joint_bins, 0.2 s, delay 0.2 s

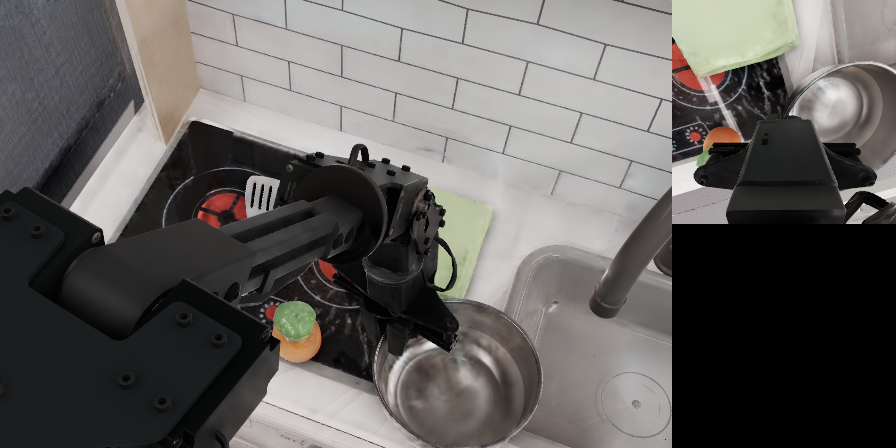R joints -9 10 32 -6 49 10, 269 -54 46, -4 -9 -99, -23 -97 10, 6. Camera 6 -123 602, 50 22 -84, 40 -92 0

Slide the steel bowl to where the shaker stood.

127 128 128 129 128 128 127
